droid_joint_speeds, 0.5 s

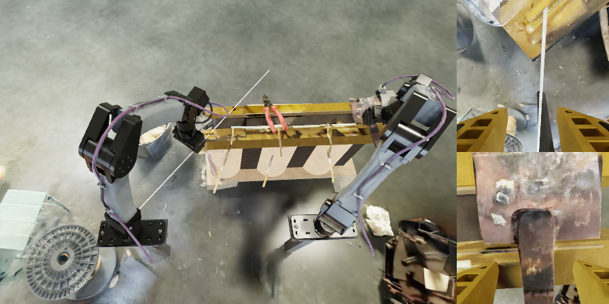R joints -39 124 92 -44 -10 -36, 378 -569 38, 29 -2 -96, -3 -100 1, 65. L joints -31 109 72 -51 -1 7, 296 123 40, 4 -1 -100, -62 -78 -2, 42. Camera -153 14 854, 45 -2 -89, -3 -100 1

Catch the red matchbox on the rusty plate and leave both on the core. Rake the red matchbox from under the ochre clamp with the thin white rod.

[0.00, 0.00, 0.00, 0.00, 0.00, 0.00, 0.30, 0.00, 0.00, 0.00, 0.01, 0.01, 0.01, 0.54]
